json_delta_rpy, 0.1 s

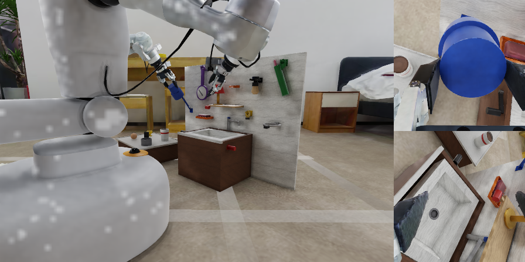R 434 -61 455, 8 79 -60, 54 48 70, 80. L 497 317 464, 64 5 -77, 28 -95 17, 56. Camera -212 -768 448, 62 76 -18, 77 -63 0

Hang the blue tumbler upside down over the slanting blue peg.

{"right": {"grip": 0.85}, "left": {"position": {"x": 4.3, "y": -0.1, "z": -4.8}, "grip": 0.41}}
